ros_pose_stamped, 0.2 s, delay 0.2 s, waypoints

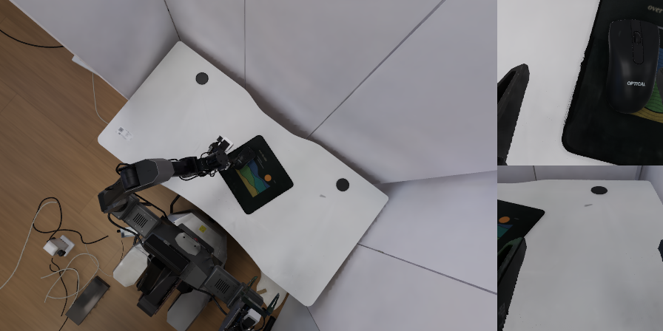R 132 -326 233, 99 3 -12, 3 -100 0, 92. L 445 104 117, 67 -8 -74, -7 -100 5, 86. Camera 345 -74 1369, 8 6 -99, 63 -78 0
right_pose: {position: {x: 0.1323, y: -0.3264, z: 0.2327}, orientation: {x: -0.748, y: -0.010, z: -0.664, w: 0.012}}
right_gripper: {position: 0.0922}
left_pose: {position: {x: 0.4449, y: 0.1040, z: 0.1171}, orientation: {x: 0.933, y: -0.024, z: 0.358, w: 0.035}}
left_gripper: {position: 0.0865}

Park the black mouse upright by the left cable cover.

left_pose: {position: {x: 0.4569, y: 0.0444, z: 0.0831}, orientation: {x: 0.942, y: -0.047, z: 0.330, w: 0.023}}
left_gripper: {position: 0.0828}
